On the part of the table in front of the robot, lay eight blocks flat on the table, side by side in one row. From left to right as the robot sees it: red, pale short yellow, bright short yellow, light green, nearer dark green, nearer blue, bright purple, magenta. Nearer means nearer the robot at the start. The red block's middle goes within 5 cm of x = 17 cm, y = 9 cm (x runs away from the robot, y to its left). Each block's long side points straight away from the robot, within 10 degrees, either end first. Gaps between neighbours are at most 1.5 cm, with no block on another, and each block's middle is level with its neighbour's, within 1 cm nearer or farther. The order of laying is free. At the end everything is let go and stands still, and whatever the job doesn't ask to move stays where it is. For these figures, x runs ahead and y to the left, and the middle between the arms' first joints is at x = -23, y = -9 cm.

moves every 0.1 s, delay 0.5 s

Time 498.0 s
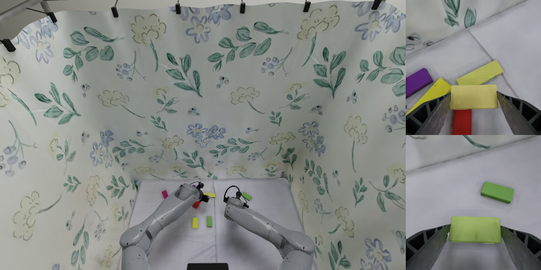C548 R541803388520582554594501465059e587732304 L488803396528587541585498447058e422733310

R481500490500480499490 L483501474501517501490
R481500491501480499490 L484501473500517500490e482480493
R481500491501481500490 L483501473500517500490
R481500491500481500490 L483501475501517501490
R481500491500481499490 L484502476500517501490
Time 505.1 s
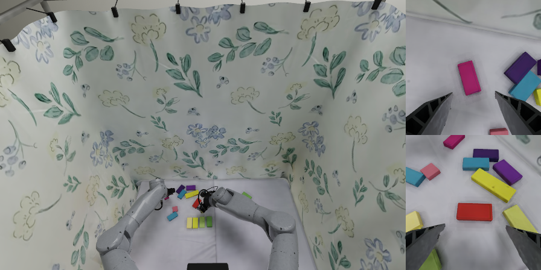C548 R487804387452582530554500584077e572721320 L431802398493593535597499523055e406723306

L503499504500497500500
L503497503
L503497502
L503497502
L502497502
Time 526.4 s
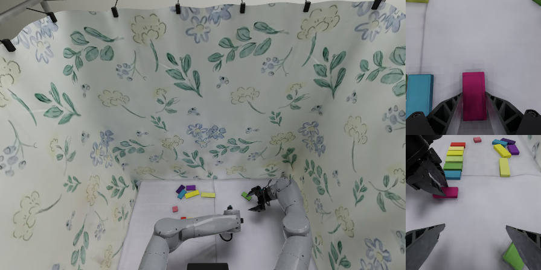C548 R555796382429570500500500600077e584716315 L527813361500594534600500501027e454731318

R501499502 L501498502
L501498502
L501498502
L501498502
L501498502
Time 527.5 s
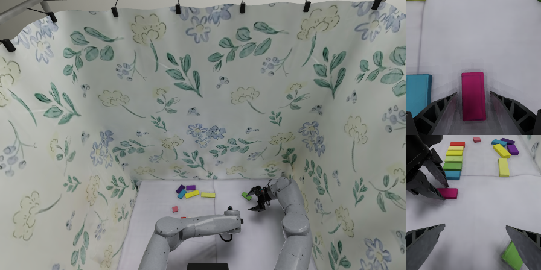C548 R555796382429571500500500600077e584716315 L527814361500594534600500500044e454730319

L487473513
L481477518
L475484522
L474489522501498499500
L473493523
L473495522e481489503
L472497523501499500500e483489503
L471498524
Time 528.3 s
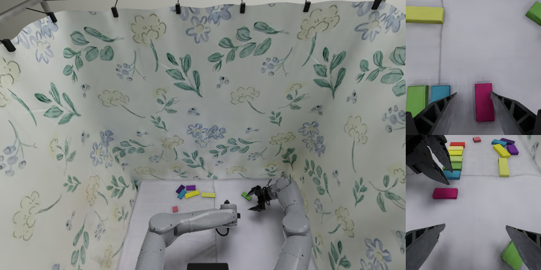C548 R555796382429571500500500600077e584716315 L521805366500594534600501499044e448726322

L471499523
L471499523501498500500
L471498523502498500507
L472498523501499500507
L472498523501499500508
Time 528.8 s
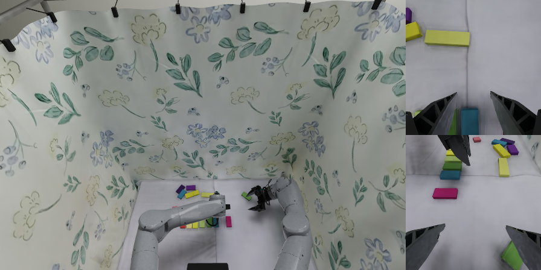C548 R555796382429571500500500600077e584716315 L509802377500593536600500501044e439721323

L471498524501498500505
L471499523501498500505
L471499523e492501497
L472500522501499500505e493502497
L475502519
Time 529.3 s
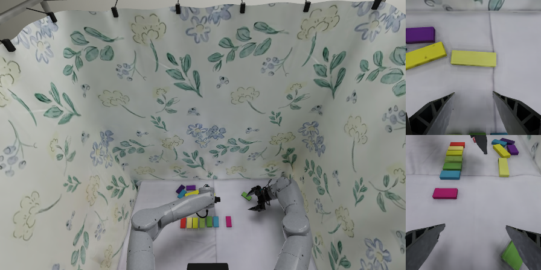C548 R555796382429571500500500600077e584716315 L496801388500593537600500501050e433719323

L478503516501499500506
L480502515
L483502512501499500506
L485502511
L488502508
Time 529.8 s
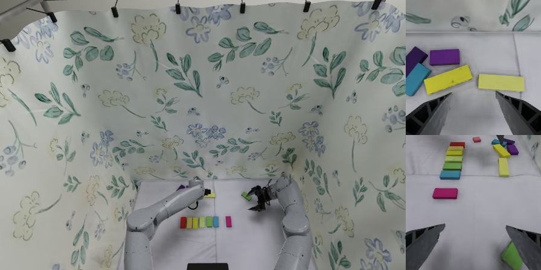C548 R555796382429571500500500600077e584716315 L482801400499592539600500502058e430718322

L490502507501499500500
L493502506
L493502505
L496502502
L497501502501499500500
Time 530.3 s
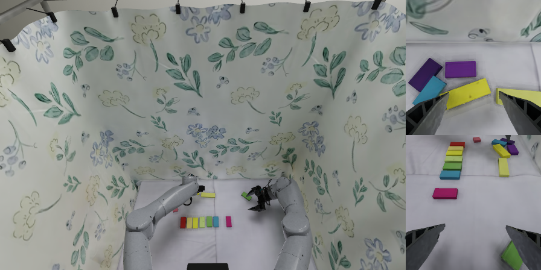C548 R555796382429571500500500600077e584716315 L474802406499592540600500503066e429717322

L497501504
L495502504
L494503504
L497502502
hold
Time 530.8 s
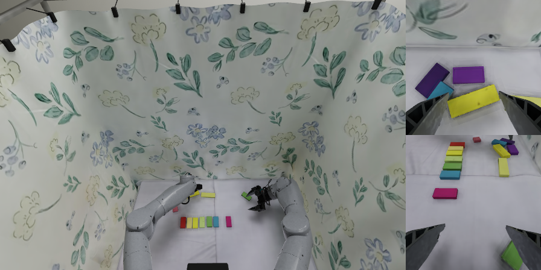C548 R555796382429571500500500600077e584716315 L471802409498591541600500504066e429717322

hold
hold
L501508503500499500500
L501516507
L501522507500498500500
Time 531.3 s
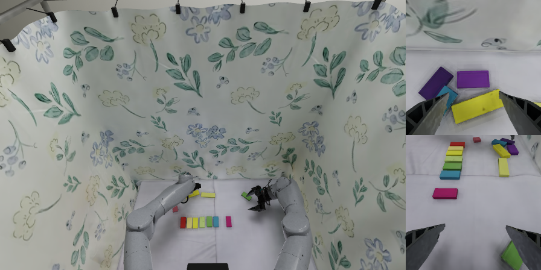C548 R555796382429571500500500600077e584716315 L469803410498591542600500505066e430717322

L500522506
L500519505
L499516505
L499512503
L499509501
L500505500500500500460
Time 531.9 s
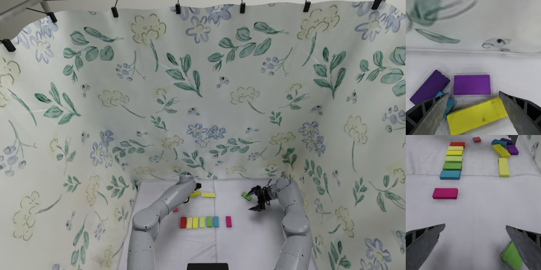C548 R555796382429571500500500600077e584716315 L469807413498591542600500506066e434719323

L500503499500500500460
L500502499500500500460
L500502499500500500460
L500494499500500500460
L500486499
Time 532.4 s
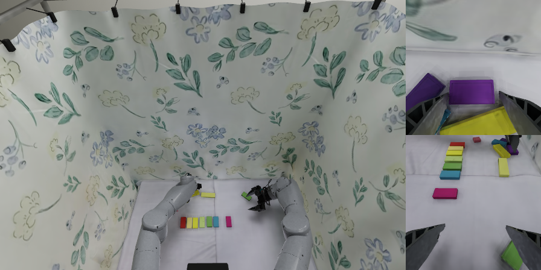C548 R555796382429571500500500600077e584716315 L469814416497590542600500507062e443722323

L500476497
L500470494
L501480496
L500492500
hold
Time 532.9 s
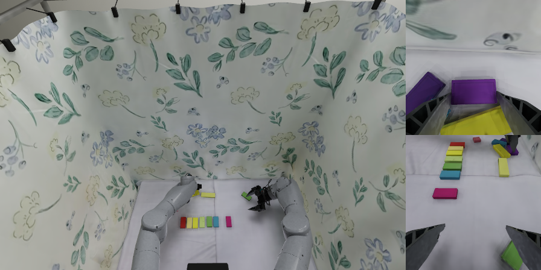C548 R555796382429571500500500600077e584716315 L469813415497591542600500507058e442721323

hold
hold
hold
hold
L508499491500507500490
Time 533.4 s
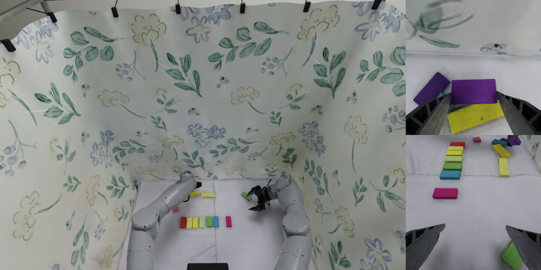C548 R555796382429571500500500600077e584716315 L470804414497590542600500506058e433718323

L517498482500515500490
L522497475499519500490
L522496474500519501490
L523497474500520501490
L523498473500520500490
L522498473500519500490
L522499473500519500490
L522500473500519501490
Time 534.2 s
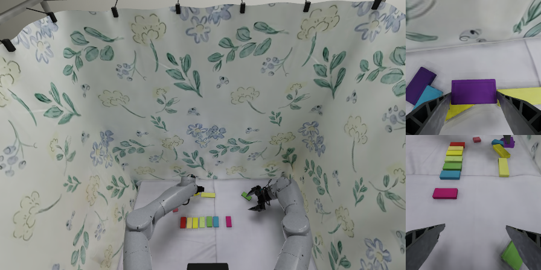C548 R555796382429571500500500600077e584716315 L477803406506591542599499487058e428717322

L521501474500518501490
L523501473500519500490
L522501473500519500490
L522501473500519501490
L522501474500519501490
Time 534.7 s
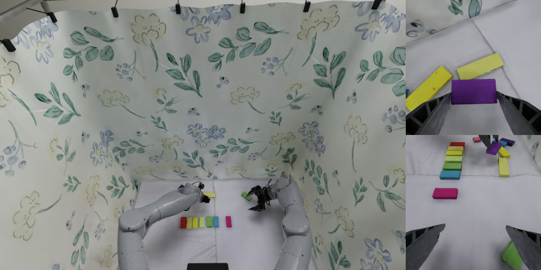C548 R555796382429571500500500600077e584716315 L488803394519590538590499457058e422714321

L524501473500519501490
L524502473500519501490
L523502474500519500490
L521502476500519500490
L517504480500519501490
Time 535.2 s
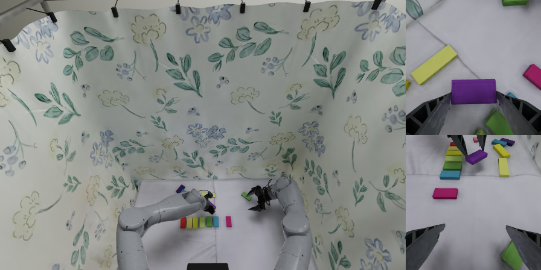C548 R555796382429571500500500600077e584716315 L501803379532590529568500427058e422711321

L515505483500519501490
L510508490501519501490
L506510495501519501490
L501511499500518501490e514501503
L499511501500518501490e514503503
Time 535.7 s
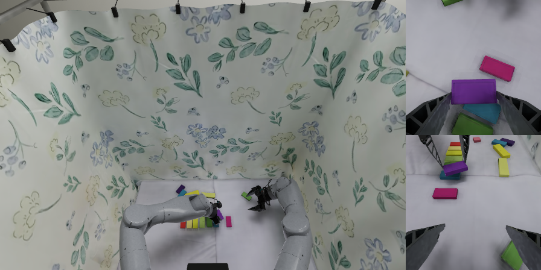C548 R555796382429571500500500600077e584716315 L511804367539590518543499410058e426709323

L499510501500510500490
L499510501
L499507499
L500506498
L500507499
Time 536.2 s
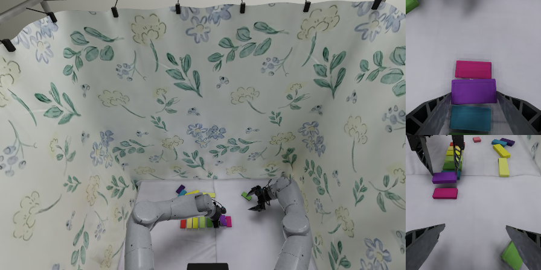C548 R555796382429571500500500600077e584716315 L516808361543590502506499400058e433707326

L500509500
L500509500
L500506499500500501521
L500503499500500501521
L499501499500500501518
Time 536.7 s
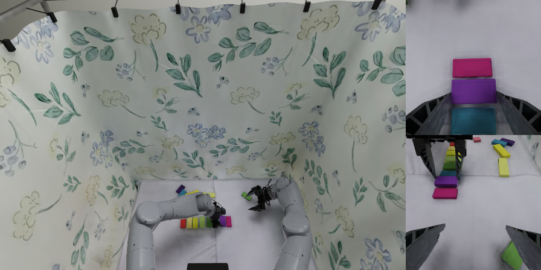C548 R555796382429571500500500600077e584716315 L516812362543590500501499400058e436708326

hold
hold
hold
hold
hold
